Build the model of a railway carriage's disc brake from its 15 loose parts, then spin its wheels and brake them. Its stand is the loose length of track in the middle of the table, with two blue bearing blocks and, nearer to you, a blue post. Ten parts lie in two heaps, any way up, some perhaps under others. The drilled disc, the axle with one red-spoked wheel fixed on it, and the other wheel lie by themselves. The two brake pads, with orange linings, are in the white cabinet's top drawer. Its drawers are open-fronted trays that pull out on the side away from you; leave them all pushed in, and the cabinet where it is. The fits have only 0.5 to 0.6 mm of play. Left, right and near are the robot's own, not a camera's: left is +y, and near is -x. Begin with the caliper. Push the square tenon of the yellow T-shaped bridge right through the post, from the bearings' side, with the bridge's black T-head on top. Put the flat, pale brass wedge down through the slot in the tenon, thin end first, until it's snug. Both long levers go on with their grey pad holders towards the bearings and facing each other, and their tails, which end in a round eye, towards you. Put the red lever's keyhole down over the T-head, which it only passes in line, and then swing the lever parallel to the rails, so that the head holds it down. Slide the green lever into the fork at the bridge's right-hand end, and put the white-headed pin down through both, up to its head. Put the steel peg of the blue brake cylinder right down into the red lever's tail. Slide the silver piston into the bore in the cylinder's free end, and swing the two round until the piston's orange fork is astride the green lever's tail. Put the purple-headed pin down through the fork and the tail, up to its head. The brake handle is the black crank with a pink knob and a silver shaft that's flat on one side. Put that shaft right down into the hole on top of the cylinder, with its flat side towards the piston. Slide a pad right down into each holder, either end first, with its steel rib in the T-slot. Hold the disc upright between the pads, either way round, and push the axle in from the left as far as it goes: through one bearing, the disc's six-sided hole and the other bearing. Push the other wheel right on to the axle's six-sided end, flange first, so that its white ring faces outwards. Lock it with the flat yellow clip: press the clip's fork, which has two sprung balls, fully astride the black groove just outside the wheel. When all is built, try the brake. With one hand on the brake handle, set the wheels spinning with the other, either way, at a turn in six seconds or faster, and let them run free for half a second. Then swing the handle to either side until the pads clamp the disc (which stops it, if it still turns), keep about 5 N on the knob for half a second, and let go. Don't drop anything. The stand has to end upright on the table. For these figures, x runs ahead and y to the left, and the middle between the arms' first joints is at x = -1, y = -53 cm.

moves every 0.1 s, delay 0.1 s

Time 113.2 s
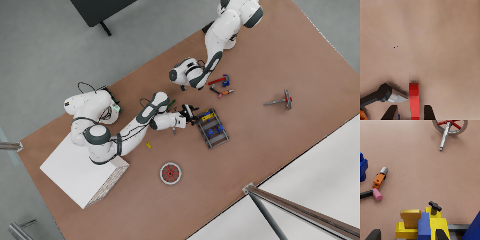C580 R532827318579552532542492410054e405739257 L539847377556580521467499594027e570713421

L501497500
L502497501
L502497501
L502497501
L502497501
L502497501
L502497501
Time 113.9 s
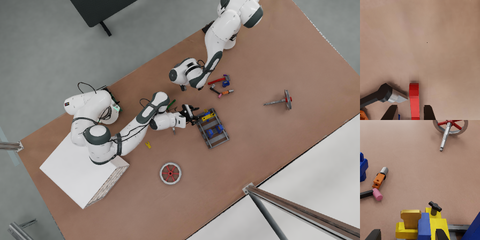C580 R532827318579552532543491410054e405739257 L538847377556580520467499594027e570713421

L502498501
L502499502
L502500502
L501501502
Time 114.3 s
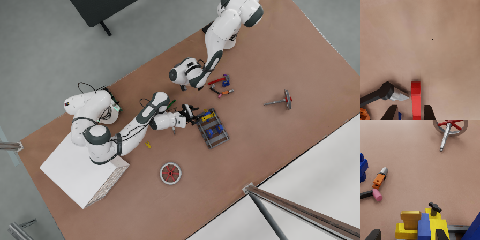C580 R532827318579552532543491410054e405739257 L539846377556580520467500594027e570713421

L501501502
hold
hold
hold
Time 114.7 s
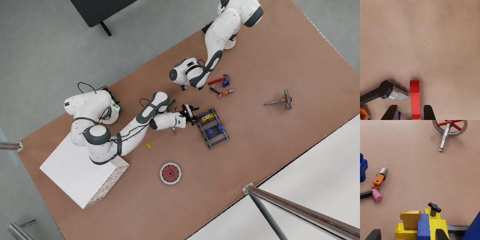C580 R532827318579552532543491410054e405739257 L539846377556580520467500594027e570712422

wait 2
L501505501
L503509502
L509518503499500499500
L514527504
L518535503497500498500
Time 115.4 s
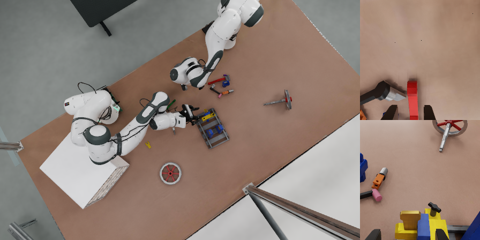C580 R532827318579552532543491410054e405739257 L541849379556580521467499594027e571713421

L521541503496499498500
L518541502497499498500
L515539502498499498500
L511533500
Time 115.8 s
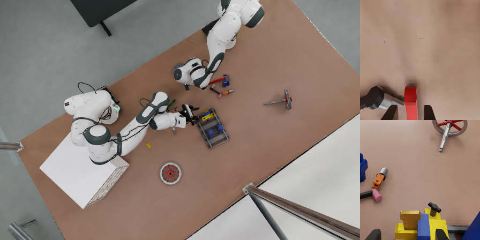C580 R532827318579552532543491410054e405739257 L548858381557580519467501594027e571714419

L508527499
L504522497
L503518496
L501515496
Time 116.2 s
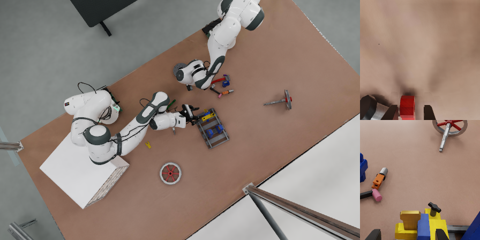C580 R532827318579552532543491410054e405739257 L550861382557580519467501594027e572715418

L500514496
L500513496
L500513496
L500513496
L500513496
L499512497
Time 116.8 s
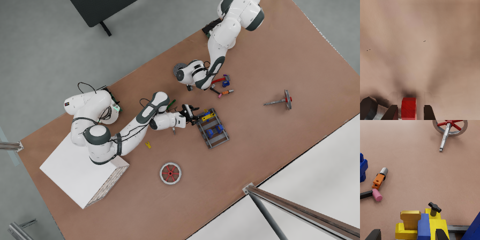C580 R532827318579552532543491410054e405739257 L550862382558580518467502594027e572716417

L498509498
L497504497
L497500496
L497498496
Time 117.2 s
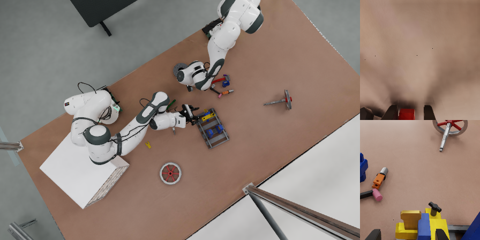C580 R532827318579552532543491410054e405739257 L550865382557580519466502594027e571718415

L499497497
L500497499
L501497500
L502498501
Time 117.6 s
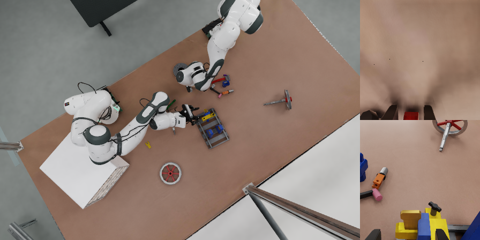C580 R532827318579552532543491410054e405739257 L549865381557580518466503594027e571718415

L502498501
L502498501
L501498501
hold
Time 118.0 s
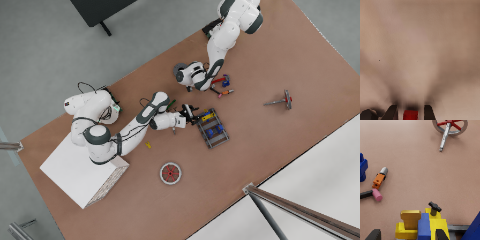C580 R532827318579552532543491410054e405739257 L550865381558579518466503594027e571718415

hold
hold
L500499500500500500472
L500499500500500500472
L500499500500500500474
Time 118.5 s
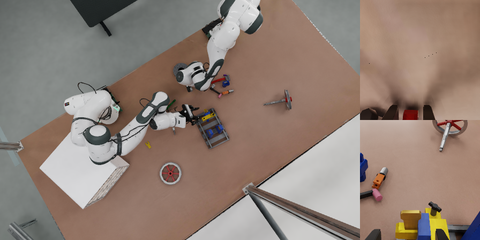C580 R532827318579552532543491410054e405739257 L550865381558579518466503594015e571718415

L500499500500500500485
L500499500500500500485
L500499500500500500485
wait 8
R500493499 L500496500
R500486499 L500493500
R500470499 L500482500
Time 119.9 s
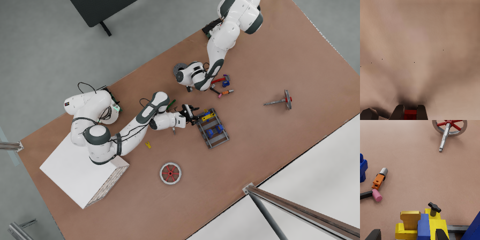C580 R532824318580551532542491410054e404737258 L550864381558579518466503594015e571717416

R498457499498500501500 L500471501
R496449498491497503500 L500452500500503501490
R495446496483495505500 L501437499501506502490
R493457491470491509500 L504422497502511503490
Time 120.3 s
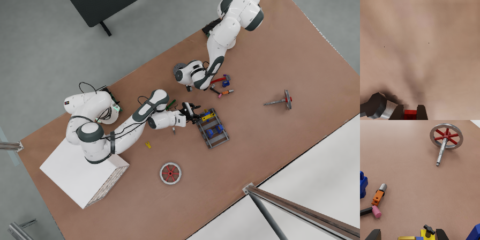C580 R533810319580550533544488411054e399727265 L549855379559579517468504595015e571713422

R491469486459488513500 L509414496502516503490
R491488479450485516500 L513418493502522503490
R494499472445484517500 L516425492502527502490
R498506471453487514500 L517444490504534500490
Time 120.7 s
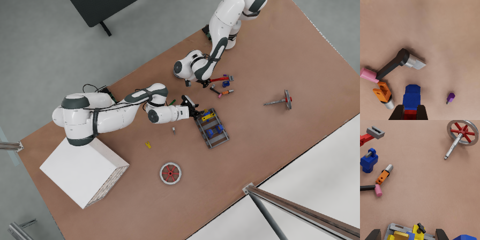C580 R528808317565573520565461435054e392706292 L550828373560580504493500600015e573702441

R504499474465491508500 L515468496503525500490
R509494480474492505500 L513482492504529499490
R509495486483493503500 L510495494503520500490
R509503488489495503500 L511500485503529496490
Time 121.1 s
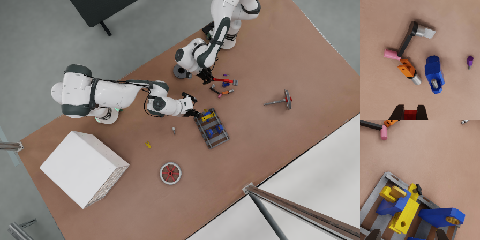C580 R527810312559580504572449452054e393700311 L552820372560579493516497599015e573698454

R508508491492497502500 L512501477503538493490
R509505494496498502500 L513501473505547488490
R510502498 L514500473506550485490
R511499500 L515498473506549480490
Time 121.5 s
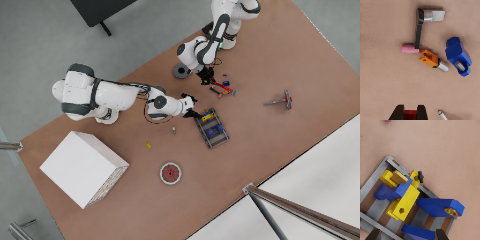C580 R526812310558582501574448457054e394700312 L554821363561573468558486580015e573698458

R511499500 L515497473506548476490
R511499500 L514498474506546472490
R511499501 L512499475506544470490
R508501501 L511501475507541466490
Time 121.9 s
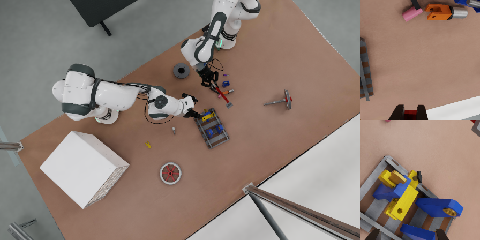C580 R528811309557582500574448458054e395701311 L558819355560558445579465550015e573698459

R505502501 L509503476507539464490
R502502501 L508505475507535460490
L507509475507531457490
L506513475507527455490
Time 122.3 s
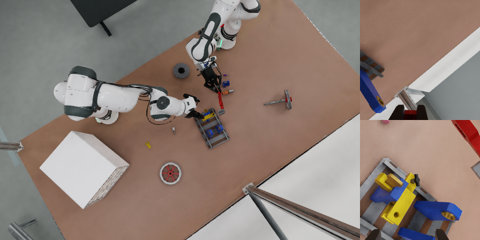C580 R530812310557582502575449458054e396701309 L562815347555536425570431519015e574699454

R499498500 L504518474506524453490
R499498500 L504526474506519453490
R499498500 L505532474505516454490
R498498499 L504539477505510462490
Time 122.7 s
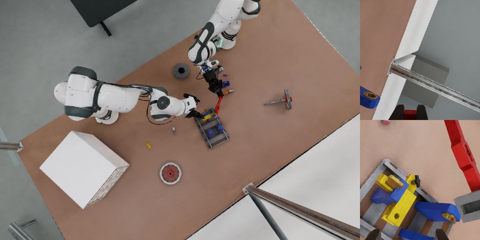C580 R530812310557582502575449458054e396701309 L565815339549510413529404506014e574703439

R498498499 L503542480505507469490
R498498499 L499541485505504479490
R498498499 L497538489504502487490
R498498499 L495535494503501494490
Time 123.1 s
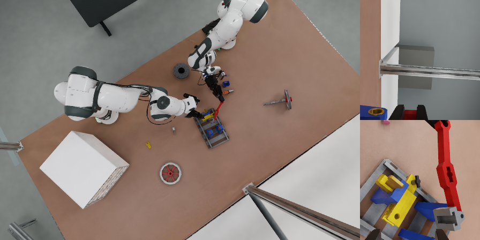C580 R530812310557582502575449458054e396701309 L567823334546499411503400503014e574712422

R498498499 L495533496503501497490
R498498499 L495529498503502498490
R498498499 L497526498503502499490
R498498499 L498521499
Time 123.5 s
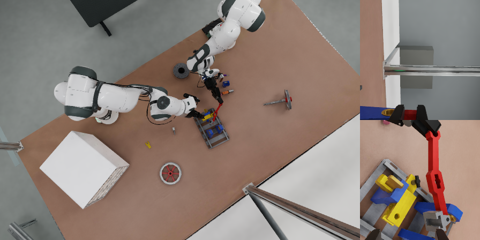C580 R530812310557582502575449458054e396701309 L566828334546498411500400503014e573717416

R498499499 L498517499
R498500499 L498514500
R498501499 L497513500
R498501500 L498513501
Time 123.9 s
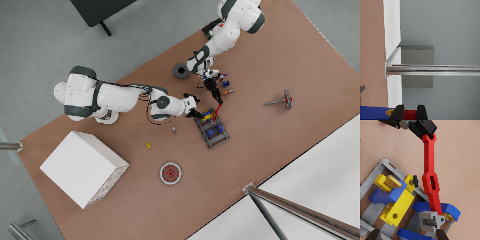C580 R530812310557582501575448458054e396701310 L566829333546498411500400502014e573718414

R498501499 L498513501
L499513501
L499510500
L500506500
L500502499
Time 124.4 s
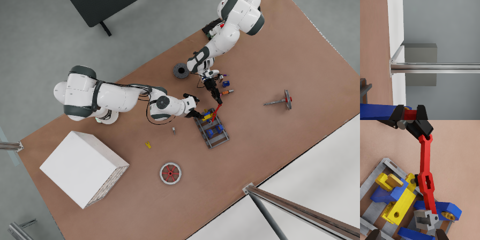C580 R529812310557582501575448458054e396701310 L566833334545500411500400500014e573719413

hold
L500498499
hold
hold
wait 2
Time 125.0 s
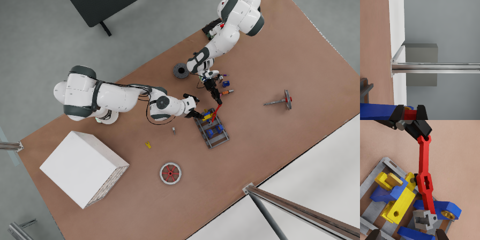C580 R529812310557582501575448458054e396701310 L566833333545500411500400500014e573720412

hold
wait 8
L500500503
L500501504500500501490
L500503507500501502490
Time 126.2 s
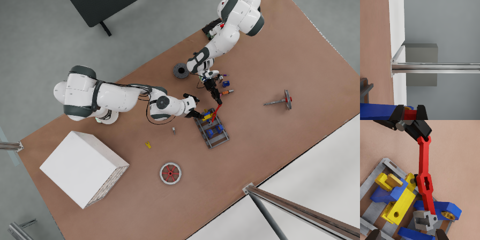C580 R529812310557582501575448458054e396701310 L566833333545500411500400500014e573720412

L500505509500502503490
L500506509500502503490
L500506508
L500505506
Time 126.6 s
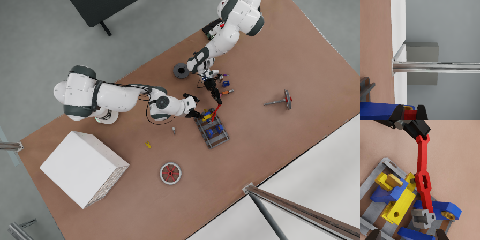C580 R529812310557582501575448458054e396701310 L566834334544501410502400500014e573720412

L500504505
L500504505
L500503504
L500503504
L499503504
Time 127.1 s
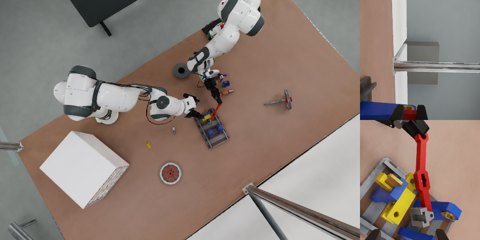C580 R529812310557582501575448458054e396701310 L566834335544501410503400500014e573720412

L499502503
L499501502
hold
hold
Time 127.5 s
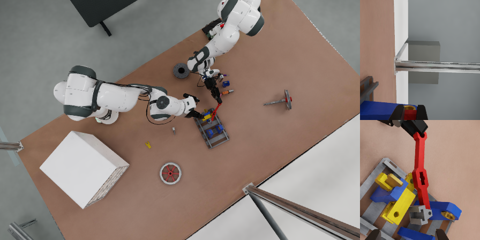C580 R529812310557582501575448458054e396701310 L566835336543501410503400500014e573720412

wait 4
L500502500
L501503499
L501507499
L501509499
L501509499
L501512499
L500514499
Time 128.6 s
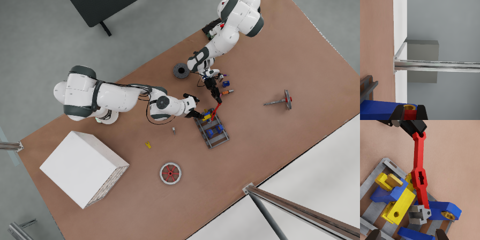C580 R529812310557582501575448458054e396701310 L566835336543500410503400502014e572721411

L500515499
L500516499
L500518499
L501516499
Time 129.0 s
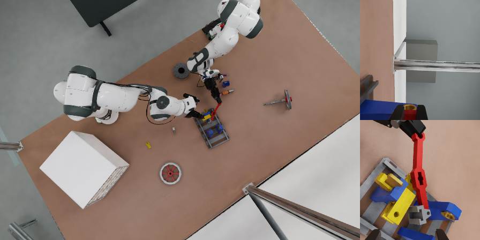C580 R529812310557582501575448458054e396701310 L566837336543500410503400502014e572722410

L501513499
L501510499
L501508499
L501507499
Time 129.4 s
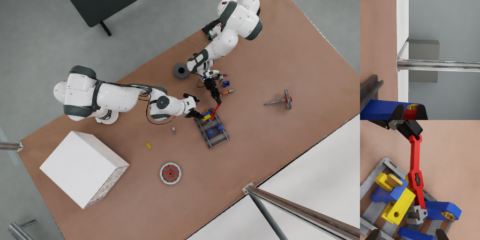C580 R529812310557582501575448458054e396701310 L566838336543500410503400501014e572724409

L501506499
L501505499
L501502499
L501502499
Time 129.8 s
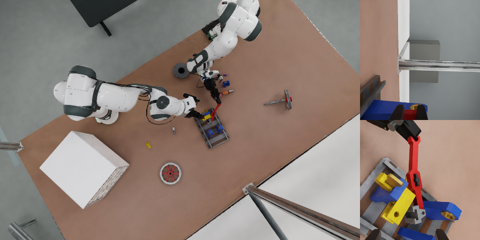C580 R529812310557582501575448458054e396701310 L566840336543500410503400501014e571724408

L501501499
L501501499
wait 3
L500501500
hold
L498501501501497501490
L497501502502495501490
L494501503502492501490
L492500504502490500490
L490500505501488500490
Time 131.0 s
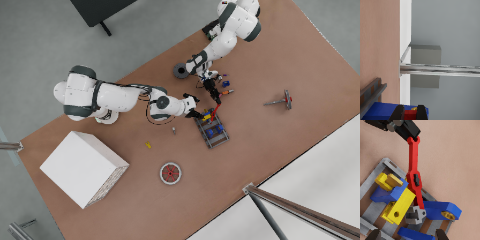C580 R529812310557582501575448458054e396701310 L565840336548502412505400500014e570725408

L489500505501488499490
L489500505501487499490
L489500504501487498490
L489500504501487498490
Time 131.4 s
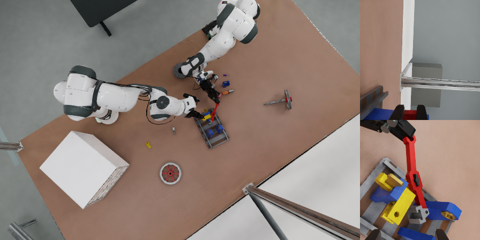C580 R529812310557582501575448458054e396701310 L563840337558503419506400501014e567727407

L489500504501487498490
L488500503501487498490
L488499503501487498490
L488499503501487499490
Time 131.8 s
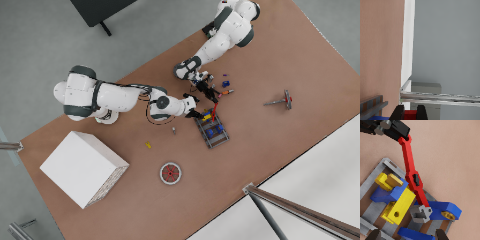C580 R529812310557582501575448458054e396701310 L560840338569503428505400501014e564732404

L488499502501487499490
L488499502502487499490
L488499502502487499490
L487499501502486499490
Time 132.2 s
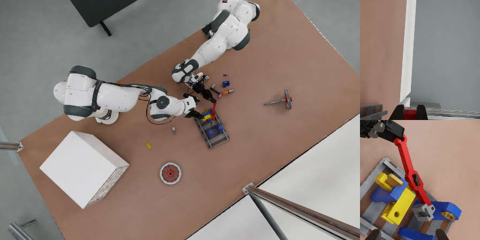C580 R529812310557582501575448458054e396701310 L557840339577503437506400502014e561736403

L487499501502486499490
L487499500502486499490
L487500500501486499490
L488500500501487499490
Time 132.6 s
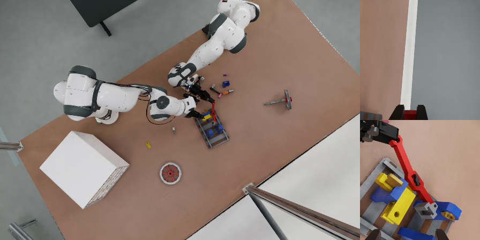C580 R529812310557582501575448458054e396701310 L554840339585503447505400502014e558740401

L488500499502487499490
L487499499502487499490
L487499498502486499490
L488499498502487499490
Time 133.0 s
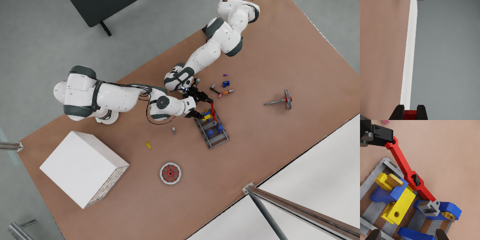C580 R529812310557582501575448458054e396701310 L552840339590503457505400503014e555745400

L489499498502488499490
L491500498502491499490
L492500498502493499490
L494499499502495499490
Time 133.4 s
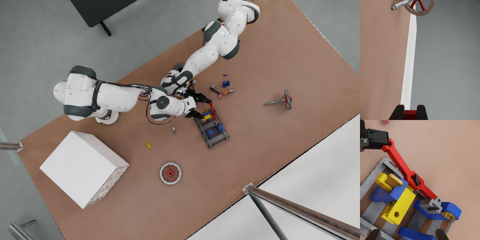C580 R529812310557582501575448458054e396701310 L550840338594503466504400503014e553750399

L496499499502497500490
L497499499
L497499499
L497499499
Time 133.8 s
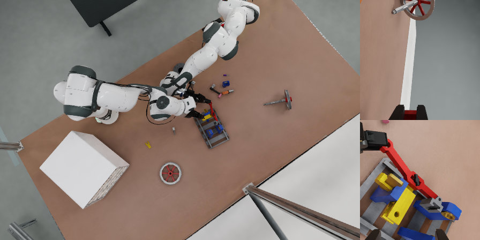C580 R529812310557582501575448458054e396701310 L550840338595503468504400503014e552751399

L498499499
L498500499
L498500500
L498500500
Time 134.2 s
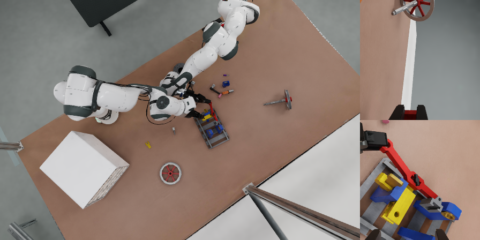C580 R529812310557582501575448458054e396701310 L549840338595503468504400502014e552751399

L498500500
R495503501503504502500 L499500500500500500528
R490506501507507504500 L499501500500500500528
R478512502514515509500 L499501500500500500528
R468516502520522514500 L500500500499500500517
